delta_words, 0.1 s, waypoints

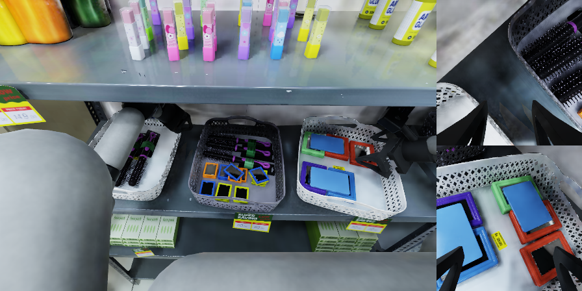R 399 418 394, -38 67 64, 69 -26 68, 86. L -107 452 539, 44 79 43, 68 2 -73, 43. Base. Camera 547, 0 72 70, 100 0 0

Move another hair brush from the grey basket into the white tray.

R away 1 tipaway 0 open 1 L right 44 down 7 away 11 tipnear 1 cw 11 open 1 B500500500
